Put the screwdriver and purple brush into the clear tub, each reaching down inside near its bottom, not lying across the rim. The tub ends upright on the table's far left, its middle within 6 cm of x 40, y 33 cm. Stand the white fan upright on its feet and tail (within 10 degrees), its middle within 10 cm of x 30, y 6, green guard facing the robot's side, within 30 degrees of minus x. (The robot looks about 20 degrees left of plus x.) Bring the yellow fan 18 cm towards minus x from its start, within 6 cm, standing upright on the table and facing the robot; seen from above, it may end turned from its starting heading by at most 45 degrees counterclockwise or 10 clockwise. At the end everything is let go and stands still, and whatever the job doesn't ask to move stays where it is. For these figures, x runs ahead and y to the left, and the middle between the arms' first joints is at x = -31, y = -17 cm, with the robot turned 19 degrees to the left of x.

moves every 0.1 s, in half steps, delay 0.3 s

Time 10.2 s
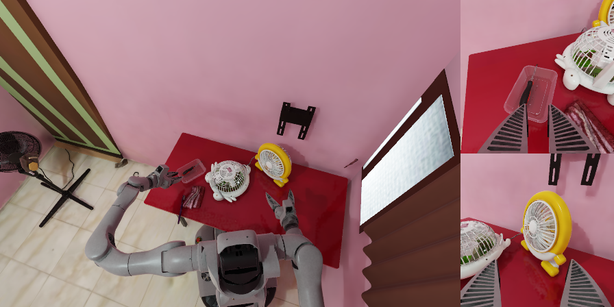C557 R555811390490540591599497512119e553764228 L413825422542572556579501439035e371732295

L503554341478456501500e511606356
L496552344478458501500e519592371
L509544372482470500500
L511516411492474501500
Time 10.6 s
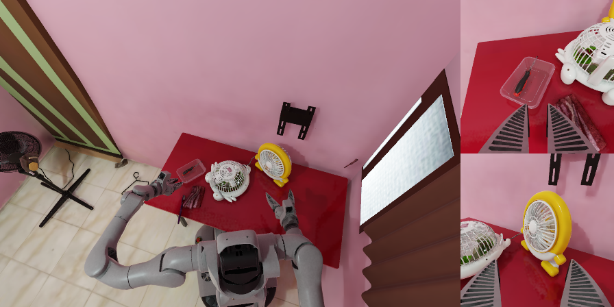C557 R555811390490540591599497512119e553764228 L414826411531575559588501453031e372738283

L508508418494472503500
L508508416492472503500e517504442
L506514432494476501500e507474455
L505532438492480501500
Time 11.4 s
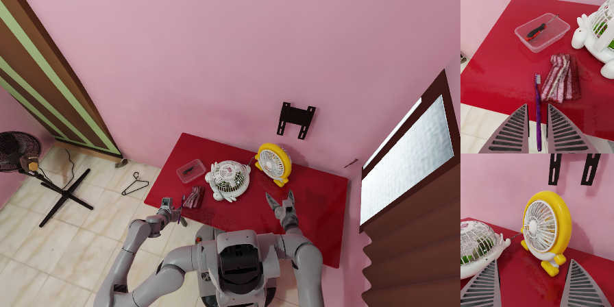C557 R555811390490540591599497512119e553764228 L415838374505584554600499492031e379752256

L498520504
L498506502
hold
hold
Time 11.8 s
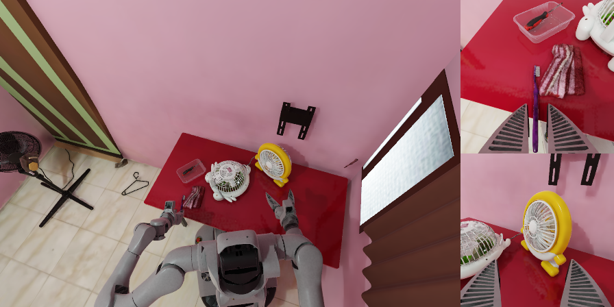C557 R555811390490540591599497512119e553764228 L415844375504584554600499494031e379753256

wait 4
L496510503
L497522510
L499522512
L498516516
L499512512
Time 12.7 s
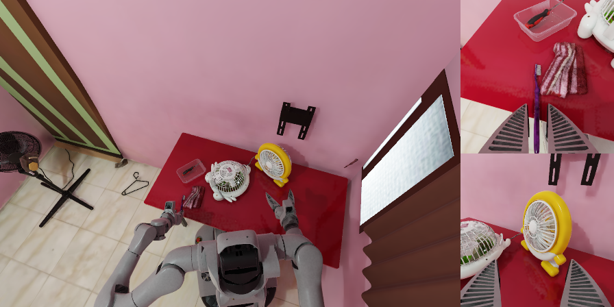C557 R555811390490540591599497512119e553764228 L414846375503584554600500494031e378753257

L499508510
L501506506
L502504504
L502500504500500500469
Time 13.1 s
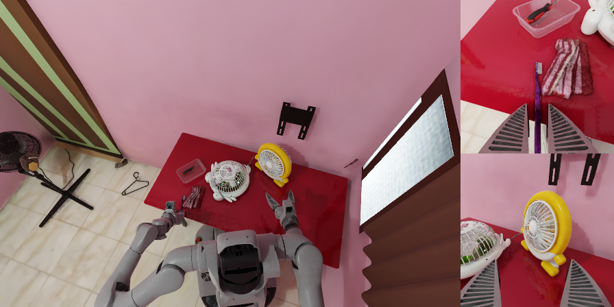C557 R555811390490540591599497512119e553764228 L414850377503584554600500494031e378754259

L502500504500500500469
L502498502500500500489
L502498500500500500493
L502498500500500500493
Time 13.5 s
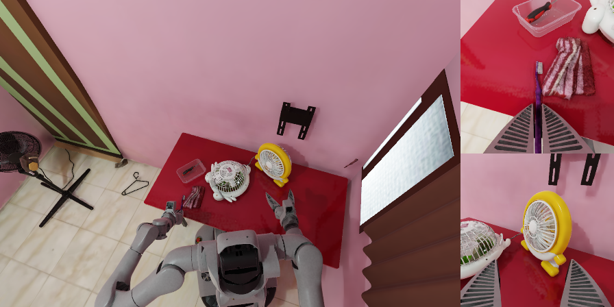C557 R555811390490540591599497512119e553764228 L414851378503584554600500494008e378754260

L504498500500500498493
L505482505
L505466509
L504444519502504502493
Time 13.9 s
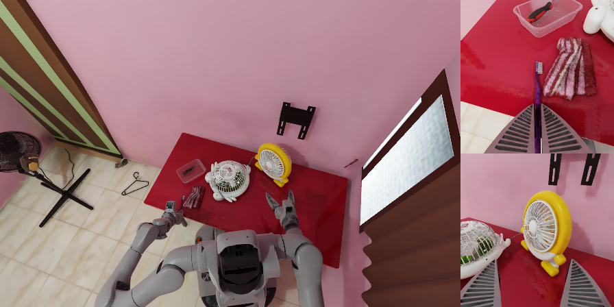C557 R555811390490540591599497512119e553764228 L413851378503584554600501494008e378754260

L507430525502506502493
L509434541504514500493
L511446556506520499493
L512466570506526497493
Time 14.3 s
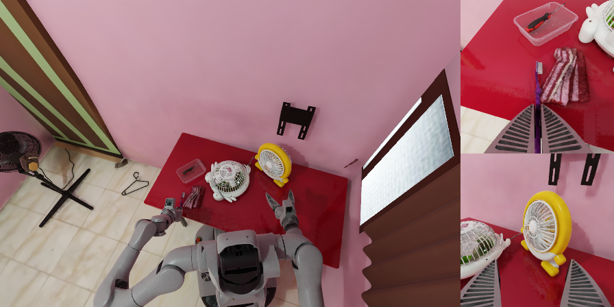C557 R555811390490540591599497512119e553764228 L415843380504584555600499494008e377752262

L508476582508532499493
L508482584510532499493
L510480586512532497493
L510482584510532497493
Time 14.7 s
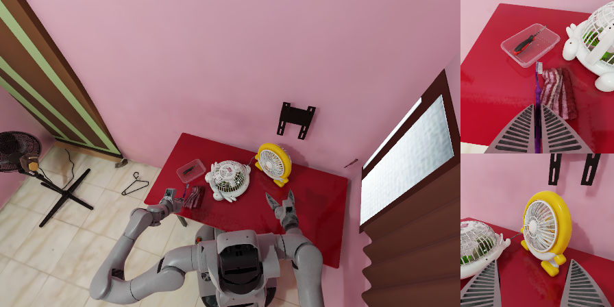C557 R555811390490540591599497512119e553764228 L419834393518581556597497474008e373745273

L506480585510530497493e495470572
L503472595514532498493e499492574
L507454614519534496493
L505440629521534496493
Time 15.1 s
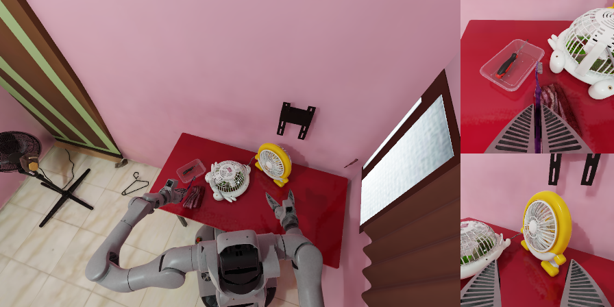C557 R555811390490540591599497512119e553764228 L424836405534578552588494452008e371739287

L512438632521536494493e515570590
L523442628521536492493e525566596
L529462608517532490493
L521486581513524493493
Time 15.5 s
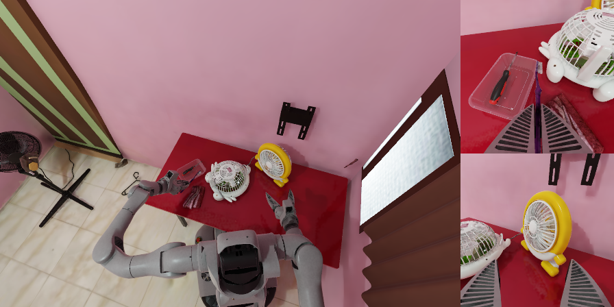C557 R555811390490540591599497512119e553764228 L425834423548574547573497431008e373744302

L515504562509516495493
L510516535504510497493
L507518523504506498493
L505512511
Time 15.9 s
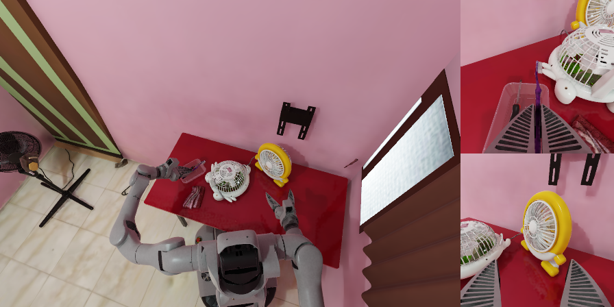C557 R555811390490540591599497512119e553764228 L429833438560568542559499419008e378753317

L504506502
hold
hold
hold
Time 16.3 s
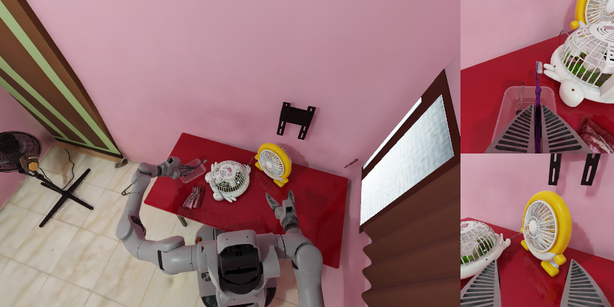C557 R555811390490540591599497512119e553764228 L430835441561567542557500418008e380755322

L500518500
L500532500
L502538498
L502538498
L500532500
L500526500
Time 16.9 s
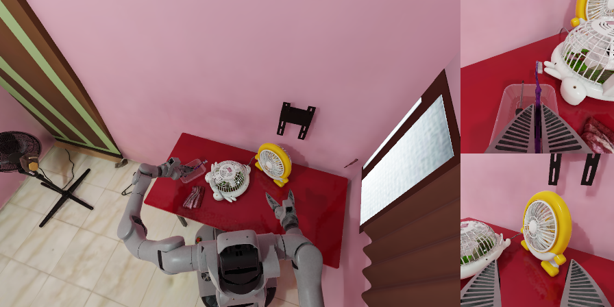C557 R555811390490540591599497512119e553764228 L430839441562567542556500417008e381756323

L500518500
L500516498
L500510500500500500514
L498508500500500500513
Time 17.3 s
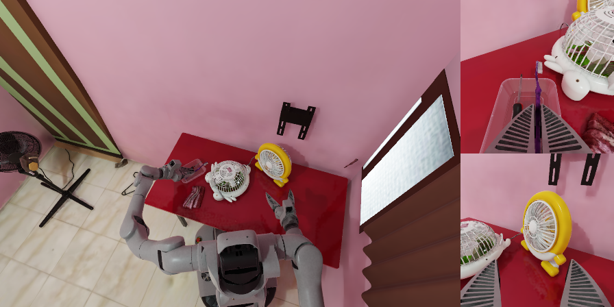C557 R555811390490540591599497512119e553764228 L430843441562567542556500417008e382758324

L500504500500500500511
hold
hold
hold
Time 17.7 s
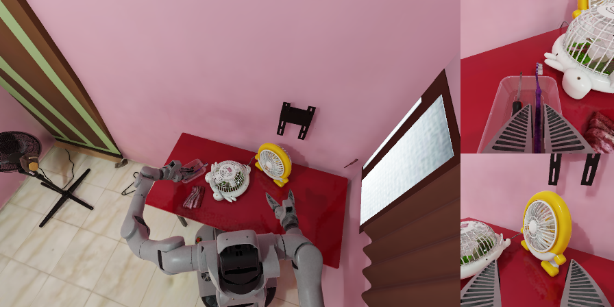C557 R555811390490540591599497512119e553764228 L430845441562566542557500418019e383759324

L495486495
L489468491
L482450486500500502500
L480444480
L489450473503498506500
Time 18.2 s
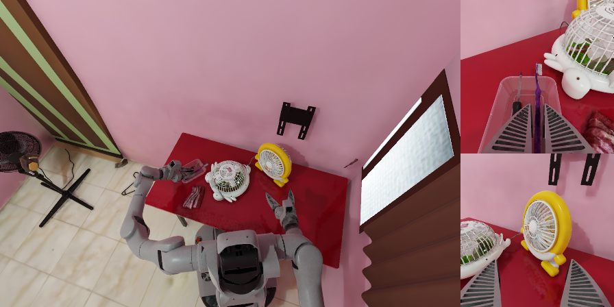C557 R555811390490540591599497512119e553764228 L430843440562567542556500417019e382758324

L500462468507498513500
L515490459510500519507
L525508459512500522507
L529526463508500517506
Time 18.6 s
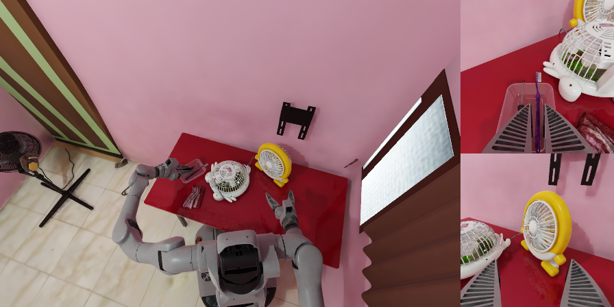C557 R555811390490540591599497512119e553764228 L427832437559568544557505418019e378753317

L526536471506500515500
L518536486505498511500
L511534493503500506500
L506522497
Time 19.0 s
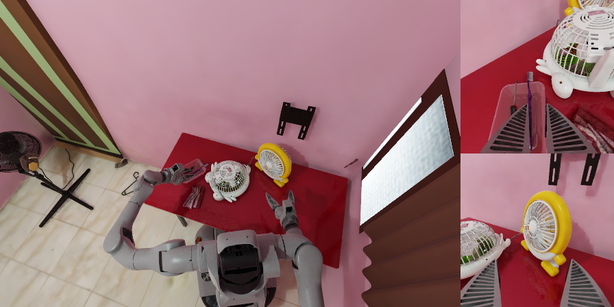C557 R555811390490540591599497512119e553764228 L432833432549571550556519419027e374750308

L504506498
hold
hold
L499512506
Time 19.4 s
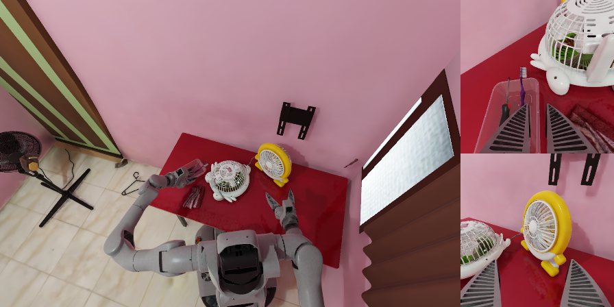C557 R555811390490540591599497512119e553764228 L434838430547572552555522419027e374752307

L501522510
L503524512
L502520516
L501518512
L501514510
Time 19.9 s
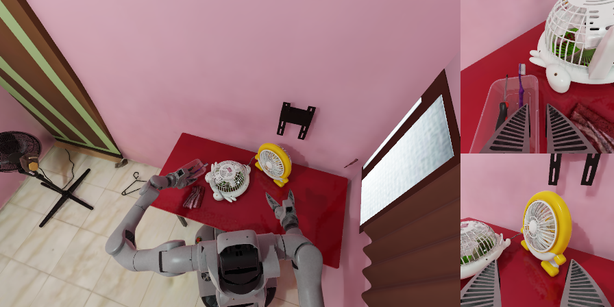C557 R555811390490540591599497512119e553764228 L434843431546572551555522419027e375754308

L501510506
L502508502
L502504502500500500472
L500502500500500500472
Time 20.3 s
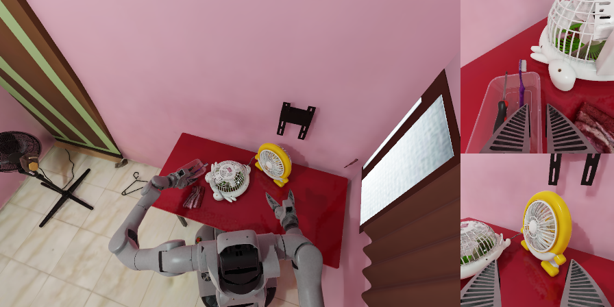C557 R555811390490540591599497512119e553764228 L434846433546572552555523420027e376756310

L500500500500500500491
L498498502500500500495
L498498502500500500495
L498500500500500500495
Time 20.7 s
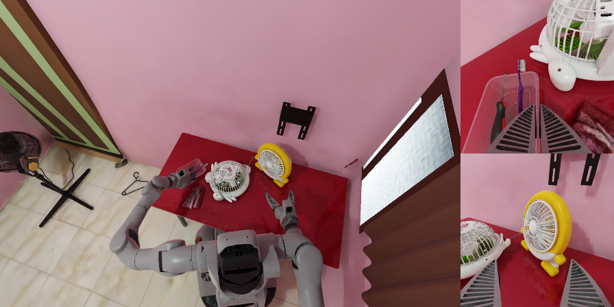C557 R555811390490540591599497512119e553764228 L434847433546572552555523419005e377756310

L500482504
L501466508500498500495
L498464532500492500495
L500472550500490500495
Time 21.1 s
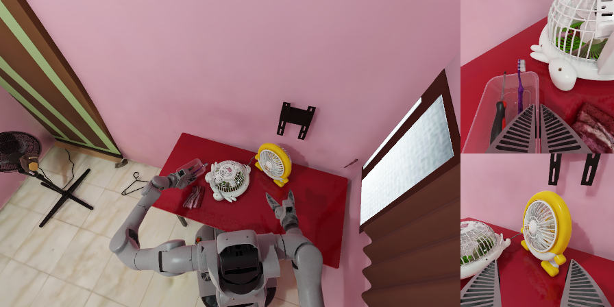C557 R555811390490540591599497512119e553764228 L434846433546572552555523419005e377756311

L499480574500486500495
L494486588500482500495
L497488596502482498495
L496490598502482498495e543524565
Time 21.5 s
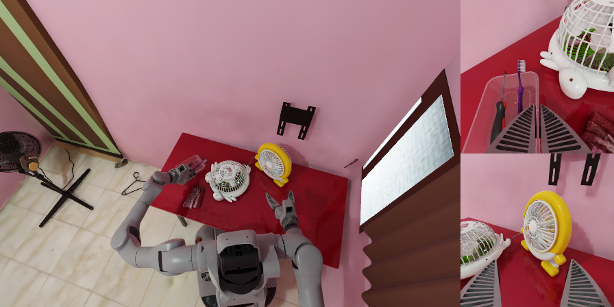C557 R555811390490540591599497512119e553764228 L433842440543573553559522422005e378757314

L497490596502482500495
L503492593500482498495
L501490595500482498495
L499488595502482498495
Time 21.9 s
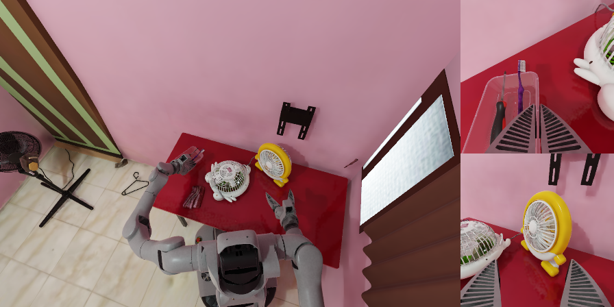C557 R555811390490540591599497512119e553764228 L431841460535573559569523431005e386760328

L501492577502486498495
L503498561500490500495
L503506543502492500495
L504508533
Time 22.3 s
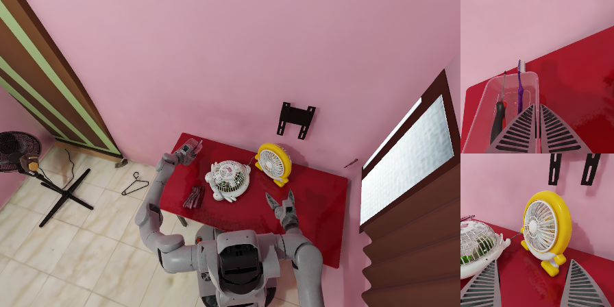C557 R555811390490540591599497512119e553764228 L430842476528573563577522440005e395760340

L502510514
L501500508
L500496504
L500496502
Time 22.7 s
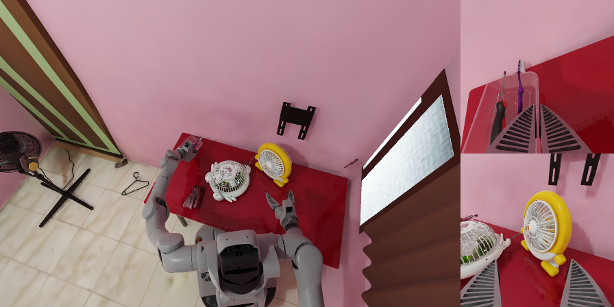C557 R555811390490540591599497512119e553764228 L430844482526572564579522443005e400759346

hold
hold
hold
hold
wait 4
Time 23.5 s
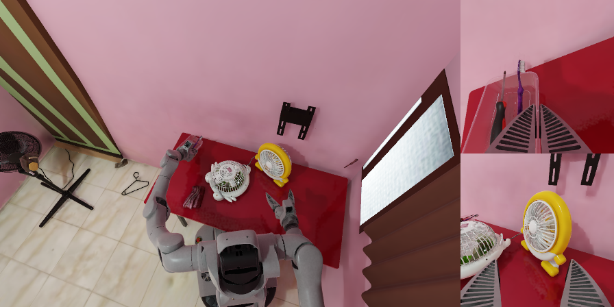C557 R555811390490540591599497512119e553764228 L430843483526572564579523443005e401759346

L500508500
L500516500
L500518500
L502516498
L504510500500500500519
L504506500498500500519
L504504498498500500515
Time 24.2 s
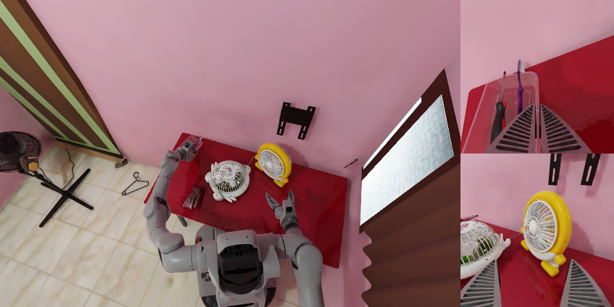C557 R555811390490540591599497512119e553764228 L430845483526572565579523443005e401759347

hold
hold
hold
hold
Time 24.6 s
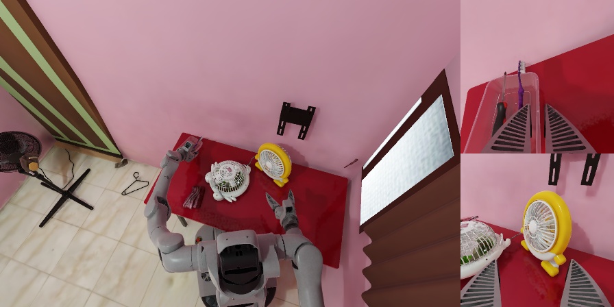C557 R555811390490540591599497512119e553764228 L430846483525572564579523443023e402759347

L503484492
L504466486
L506442468496502502500
L512426451492502503500
L524426430484508512505
L535436411476512519505
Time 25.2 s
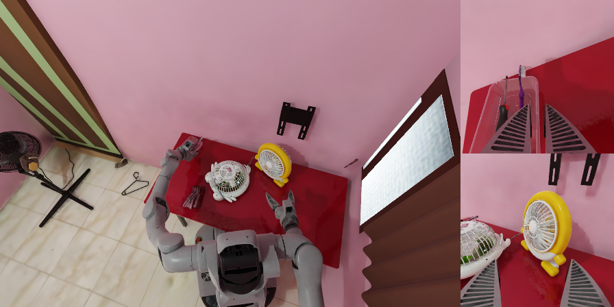C557 R555811390490540591599497512119e553764228 L431841481525573564579523443023e399759346

L537438410471514525506
L537436412471514525500
L533438429475512521505
L526444447482508518500
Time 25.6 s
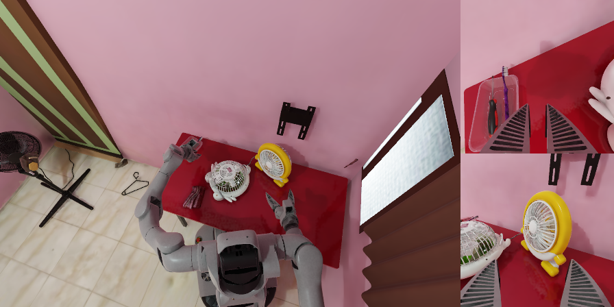C557 R555811390490540591599497512119e553764228 L438830464522584550572521434027e395751345

L523452460486508514500
L522460468489508511500
L522464470489506509500
L508456483495502511500e528392515
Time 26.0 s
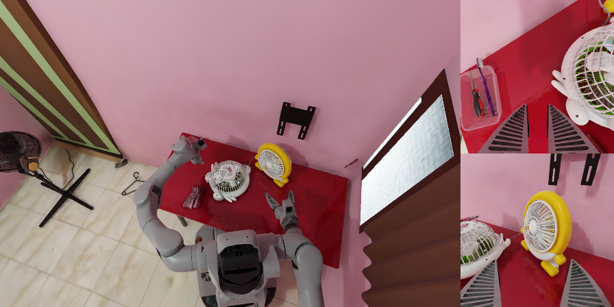C557 R555811390490540591599497512119e553764228 L445822447511595530562517423032e399733354

L513452479493504511505
L519454474491506511505
L534452450482510516506
L542446433475514521500
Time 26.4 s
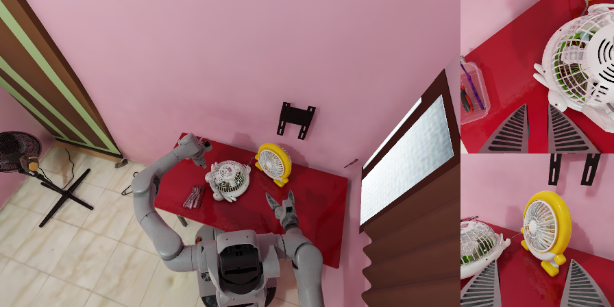C557 R555811390490540591599497512119e553764228 L448819438505598520557514419035e407714358

L550440431475516521505
L551452430478514519500
L538480448484510514500
L526506465489508509500e568480500
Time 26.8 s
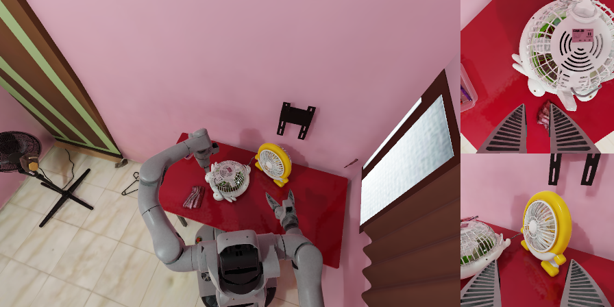C557 R555811390490540591599497512119e553764228 L454812424492600502549506413041e423699361

L513524477493504505500e544494501
L510522499
L504516500
L505508495e508502501
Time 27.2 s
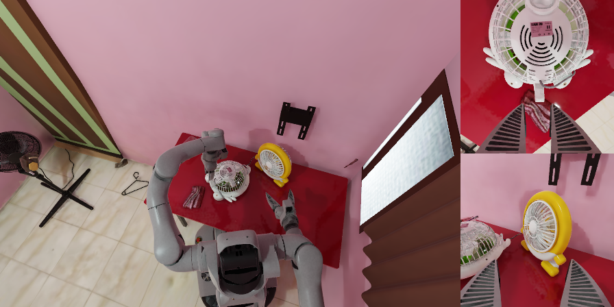C557 R555811390490540591599497512119e553764228 L459812415485599493544501410042e436693361

L502502496e508498499
L504498502
L504500502
hold
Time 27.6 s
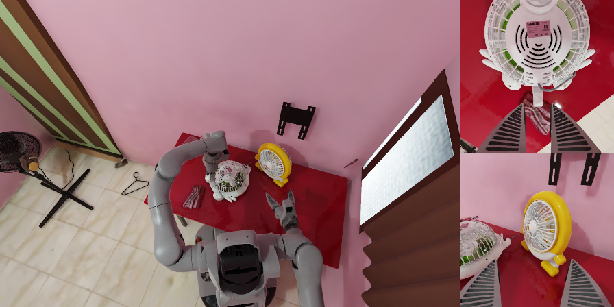C557 R555811390490540591599497512119e553764228 L460815414484598493544501410042e438693361

hold
hold
hold
hold
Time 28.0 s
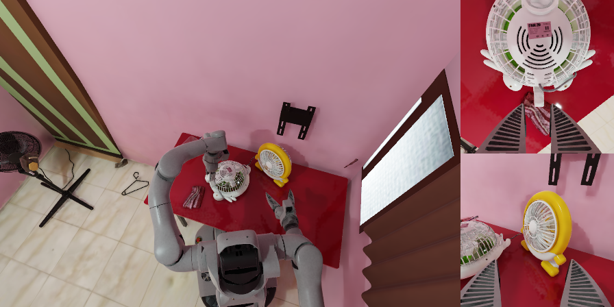C557 R555811390490540591599497512119e553764228 L460815415484599494544501410042e439693361

hold
L498514498
L498530498
L499536494e513512506
L499536492e518508504
L502522504
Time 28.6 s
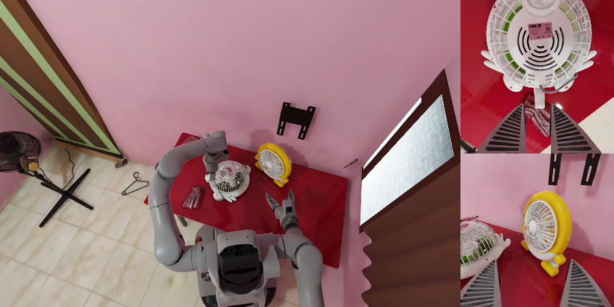C557 R555811390490540591599497512119e553764228 L460816415484599494543502410042e439693362

L502520502
L500518498
L502516496e522496499
L502508498498500500460e523492497
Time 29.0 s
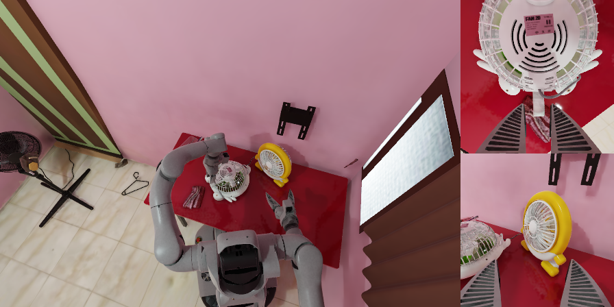C557 R555811390490540591599497512119e553764228 L459823414484599494544502410042e441695362

L505494511500502500460
L502496504500502500478
L500498502502500500479
L498498502502500500479
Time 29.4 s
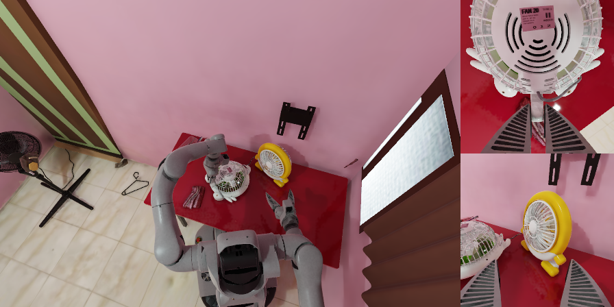C557 R555811390490540591599497512119e553764228 L460825414484598492544500410021e443696363

L496498500500500500479
L495500509498506502490
L496500520498512504490
L499496542500524504490
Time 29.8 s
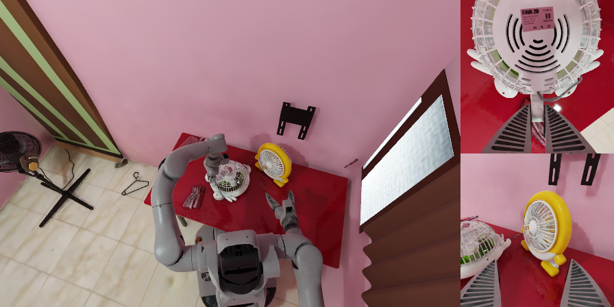C557 R555811390490540591599497512119e553764228 L460825414485599493544500410021e444696363

L499496556501532506490
L500496564501538506490
L502496567499540508490
L504498565499538508490e548532500
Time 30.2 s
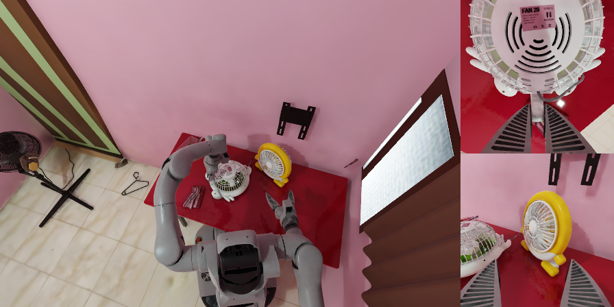C557 R555811390490540591599497512119e553764228 L458825420480598493531500405021e450698363

L509502563501538508490
L511502562501540506490
L511502560499538506490
L509504556501538508490
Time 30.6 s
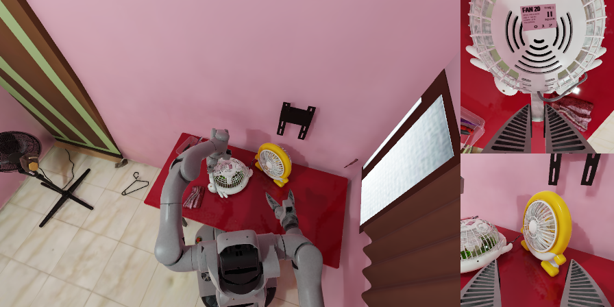C557 R555811390490540591599497512119e553764228 L457824433473596499504501400021e458703363

L511504556503538508490
L514504552501538506490
L514504550501540506490
L515506546503538506490
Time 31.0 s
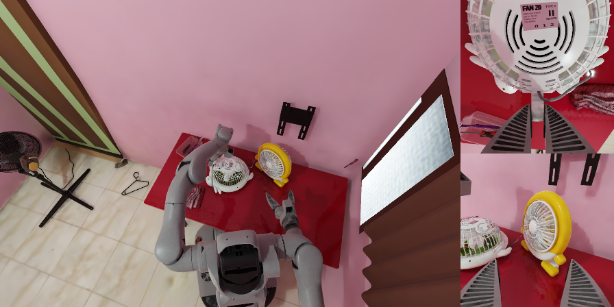C557 R555811390490540591599497512119e553764228 L458823445468594508477501403021e463709363

L517504544505538507490
L519504543505538507490
L520502539503538506490
L520502535505540507490
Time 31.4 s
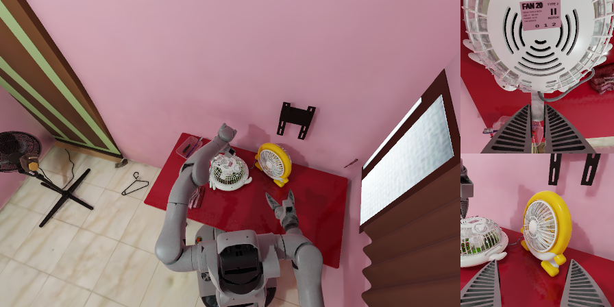C557 R555811390490540591599497512119e553764228 L460823455466592519452501412021e465712363

L519502530505540505490e480474502
L519500524505538505490e471468503
L516500520505536505490
L516502516505536505490
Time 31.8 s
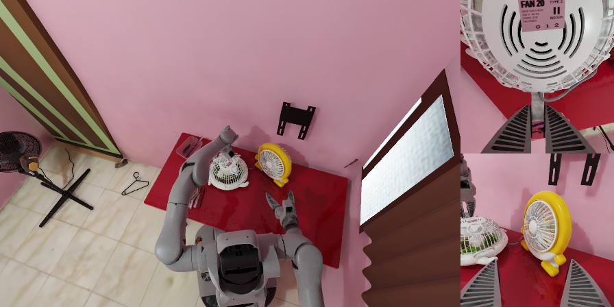C557 R555811390490540591599497512119e553764228 L463823463469589532429501429021e464710363

L519500512505538505490
L519500508506538503490
L520500504506536503490e468468498
L516502500506532503490e468474498
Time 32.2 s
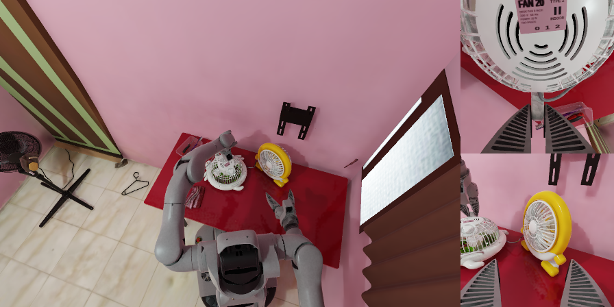C557 R555811390490540591599497512119e553764228 L467823467475586544413501450021e460704363

L516504498504526500490
L510504497502518500490
L508504497502514500490
L505504495500508500490
